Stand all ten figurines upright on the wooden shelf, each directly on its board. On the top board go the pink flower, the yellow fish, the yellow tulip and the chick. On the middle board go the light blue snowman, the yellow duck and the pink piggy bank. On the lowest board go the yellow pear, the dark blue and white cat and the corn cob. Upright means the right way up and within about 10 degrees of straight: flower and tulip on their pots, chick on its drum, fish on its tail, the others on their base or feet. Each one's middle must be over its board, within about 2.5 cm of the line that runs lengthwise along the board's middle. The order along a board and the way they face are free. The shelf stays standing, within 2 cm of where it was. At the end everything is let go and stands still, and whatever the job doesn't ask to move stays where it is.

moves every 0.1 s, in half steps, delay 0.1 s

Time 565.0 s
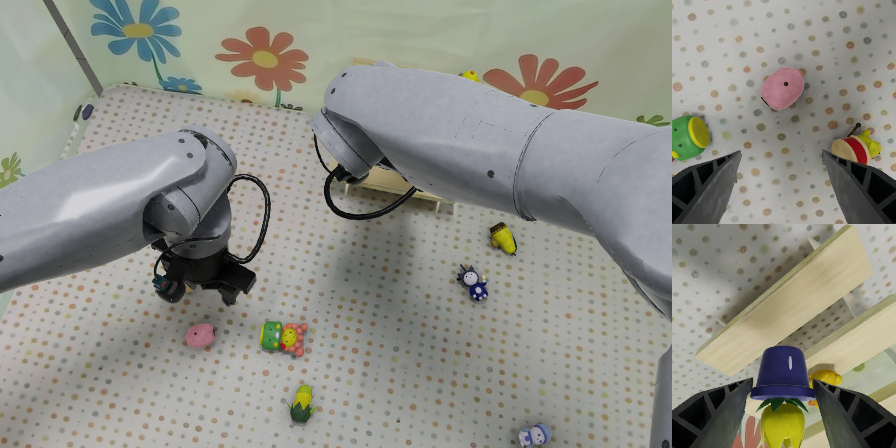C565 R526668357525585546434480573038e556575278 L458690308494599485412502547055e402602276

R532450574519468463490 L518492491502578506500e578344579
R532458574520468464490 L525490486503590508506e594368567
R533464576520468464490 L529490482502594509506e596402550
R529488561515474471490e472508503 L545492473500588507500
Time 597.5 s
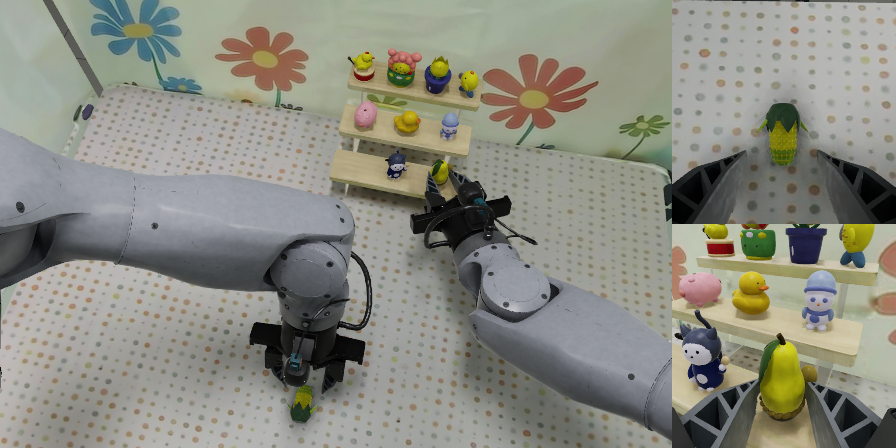C565 R540684356480531593598499521026e592617248 L490698277493591459401500517047e430596293

R498508501 L496528485
R500504500 L497514492
R500500500500498500520 L500506500500498500460
R500500500500498500520 L498504501500498500460
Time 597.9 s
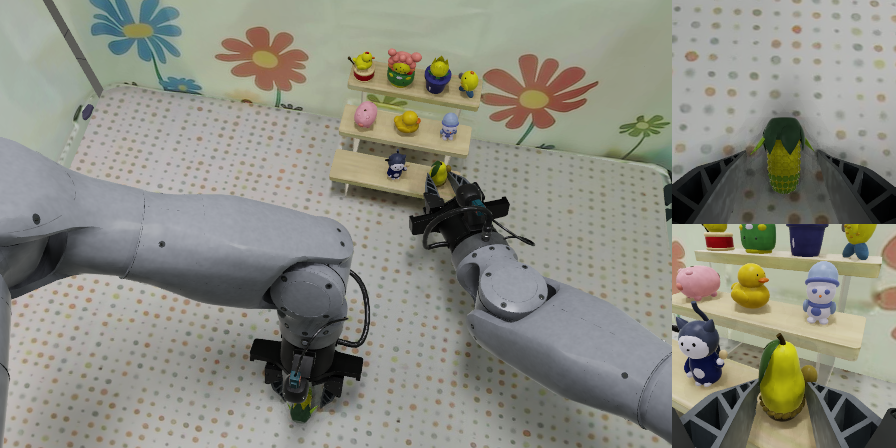C565 R539685356479531593598499522028e591617248 L489703274493591459401500517041e431600293

R503500500500500500514 L498502501500500500473
L498502501500500500488
L498502501500500500488
L498502501500500500488
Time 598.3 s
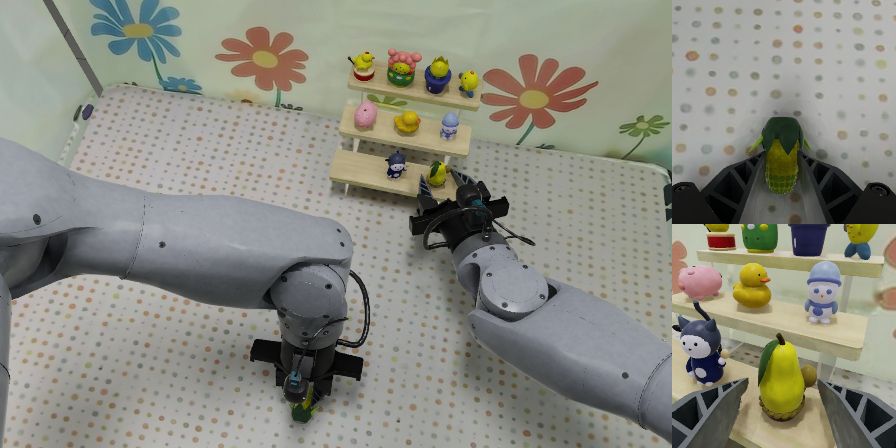C565 R539686356479531593598499522044e591617248 L489703274494591459401501517020e430599293

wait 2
R500498497 L498496501
R501496494 L498490501
R504492482 L499470506503500500490
R505486474 L502450509504500499490
R514476449500494500505 L511442537534500492490
R519466430500486500505 L515444562563500487490
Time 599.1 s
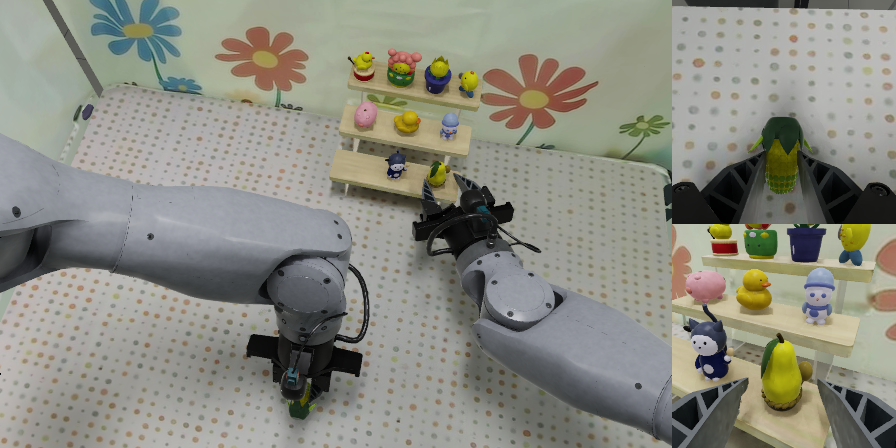C565 R540683352478530593597500523045e595615245 L489697277494593465401500516020e428596293

R540466424500470500529 L524448580568502483490
R554466426501458502527 L526458596566502485490
R566474442502470499517 L522466607563502487490
R559478452500482497500 L523468606560502487490
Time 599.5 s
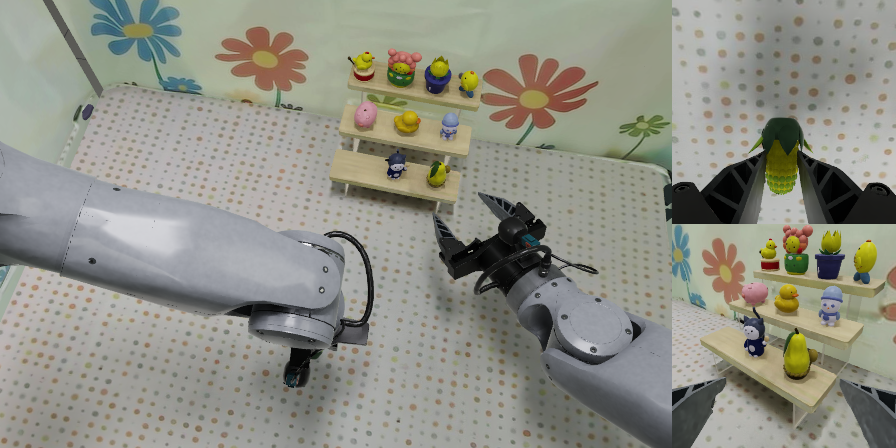C565 R546677337457529585589501545075e605607234 L494689296504599514401502517020e423588293

R534486469502492499500 L524468610559500488490e507502502
R522492483502498499500 L526470609557502489490e514508505
R506498491 L524474610556500490490
R501500494 L522474611557500489490
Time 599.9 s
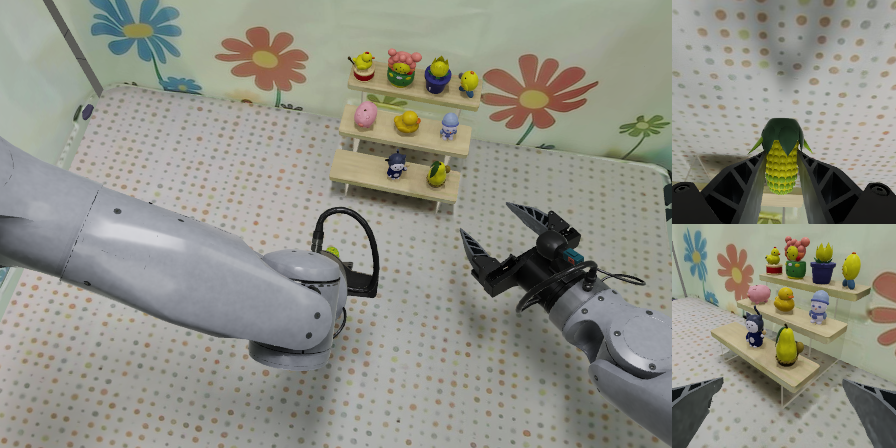C565 R552674332452529583586500550077e609602228 L499681321514582555402504518020e425588293

L522474611558500491490
L520478611558500491490
L522494607554500491490
L518510602550500492490
